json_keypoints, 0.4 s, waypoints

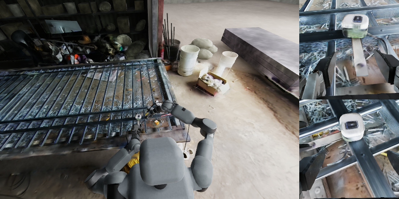R 630 41 161, 27 63 -73, 92 -38 1, 89. L 553 135 114, 90 -4 -44, -4 -100 0, 55. Camera -120 38 1153, 70 -4 -71, -9 -100 -3
{"right": {"points": [597.5, -35.3, 248.6, 579.4, 61.4, 161.0, 680.0, 19.8, 161.9]}, "left": {"points": [446.0, 139.6, 167.5, 551.9, 97.7, 114.4, 554.8, 172.8, 114.1]}}

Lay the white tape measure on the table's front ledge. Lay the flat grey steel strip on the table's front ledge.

{"right": {"points": [626.2, 8.9, 242.8, 597.9, 92.6, 147.0, 695.7, 64.8, 147.8]}, "left": {"points": [449.0, 131.8, 159.0, 554.6, 93.7, 104.0, 556.6, 163.9, 103.9]}}
